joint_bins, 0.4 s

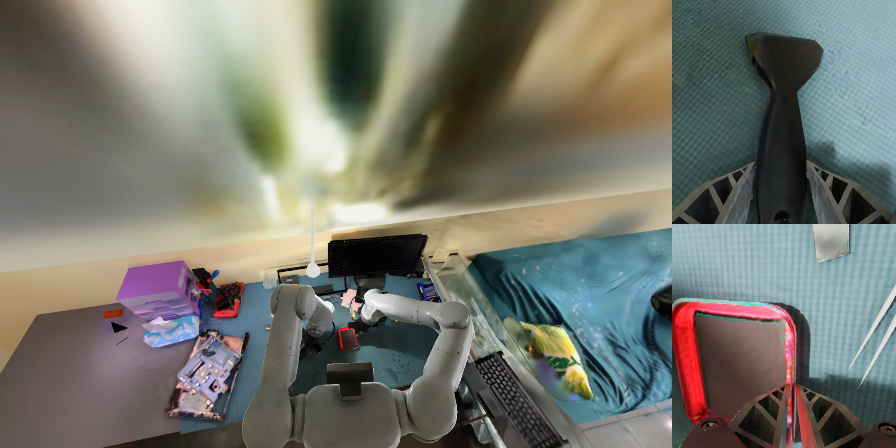R joints -7 -50 -28 -94 155 40 -39, 337 -84 18, -18 25 -95, 13 -95 -28, 3. L joints -18 -98 76 -93 37 -47 1, 280 162 12, -32 35 -88, 74 67 -1, 31. Camera -78 46 1248, 67 -4 -74, -5 -100 1

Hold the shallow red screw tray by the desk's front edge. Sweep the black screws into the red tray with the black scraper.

140 135 129 115 142 129 116 0 115 129 125 119 127 125 129 0
